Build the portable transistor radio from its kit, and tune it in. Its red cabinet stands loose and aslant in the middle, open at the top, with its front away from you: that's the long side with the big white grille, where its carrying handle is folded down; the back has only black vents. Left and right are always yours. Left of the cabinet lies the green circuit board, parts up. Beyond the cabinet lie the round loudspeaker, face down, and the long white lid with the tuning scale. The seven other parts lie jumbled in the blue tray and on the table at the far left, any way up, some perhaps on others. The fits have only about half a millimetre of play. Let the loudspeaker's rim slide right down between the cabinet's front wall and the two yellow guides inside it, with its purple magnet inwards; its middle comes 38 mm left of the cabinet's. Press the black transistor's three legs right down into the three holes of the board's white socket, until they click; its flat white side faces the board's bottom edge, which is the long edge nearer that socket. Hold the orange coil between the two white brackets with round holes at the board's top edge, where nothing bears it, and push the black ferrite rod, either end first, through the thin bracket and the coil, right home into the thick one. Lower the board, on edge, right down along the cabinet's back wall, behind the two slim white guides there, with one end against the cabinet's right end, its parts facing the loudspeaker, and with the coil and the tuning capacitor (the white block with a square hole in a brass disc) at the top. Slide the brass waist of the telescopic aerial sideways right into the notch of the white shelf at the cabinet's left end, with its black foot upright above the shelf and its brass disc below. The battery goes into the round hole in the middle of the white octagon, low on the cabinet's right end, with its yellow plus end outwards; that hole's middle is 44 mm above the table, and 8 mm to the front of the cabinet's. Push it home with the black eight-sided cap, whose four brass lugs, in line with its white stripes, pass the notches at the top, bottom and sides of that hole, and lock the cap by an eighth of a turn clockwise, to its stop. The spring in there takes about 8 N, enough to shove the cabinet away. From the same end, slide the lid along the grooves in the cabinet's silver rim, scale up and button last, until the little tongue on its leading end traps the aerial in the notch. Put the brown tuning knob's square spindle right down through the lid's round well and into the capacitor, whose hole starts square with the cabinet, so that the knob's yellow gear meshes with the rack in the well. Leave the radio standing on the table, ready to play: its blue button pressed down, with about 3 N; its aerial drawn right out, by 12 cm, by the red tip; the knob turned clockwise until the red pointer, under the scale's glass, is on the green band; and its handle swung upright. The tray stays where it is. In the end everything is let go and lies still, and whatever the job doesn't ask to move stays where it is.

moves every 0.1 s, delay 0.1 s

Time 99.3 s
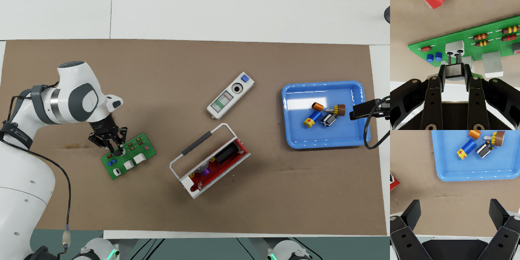C584 R604636275498600494600502500087e596582161 L419704254511574433599500517031e404601194

L500498500
L500497500
L500499500
L500502500
L500505499
L500508499
L499510499
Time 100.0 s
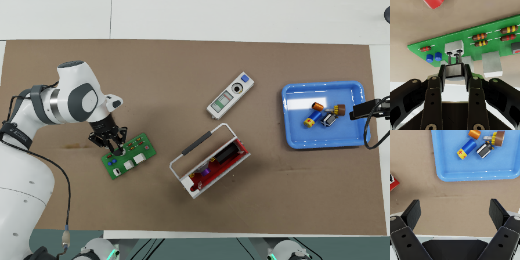C584 R604636275498600494600502500087e596582161 L419704254511574434599500517031e404601194

L499512499
L499515500
L499517501
L499519502
L499522502
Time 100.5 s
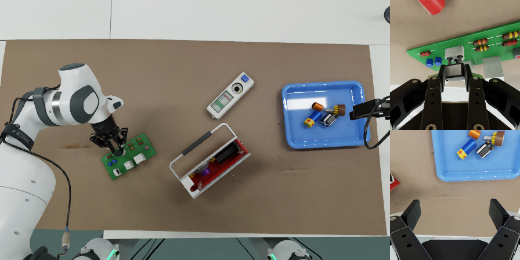C584 R604636275498600494600502500087e596582161 L419707254511575434599500517031e404601194

L498526503
L498530504
L498530504
L498529504
L498529503
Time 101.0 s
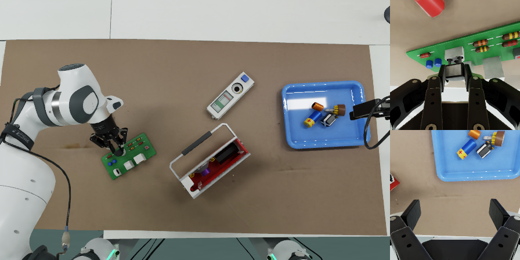C584 R604636275498600494600502500087e596582161 L419707254512574434599498517031e404601194

L498528503499500503490
L498528503499500503490
L498528503499500503490
L498523503
L499519502
L499514501498500502490
L500509501
L500509501
L500510501
L500510501
L500510501
L500510501
L500510501
L500509501
L500509501
L500505502
L500503503
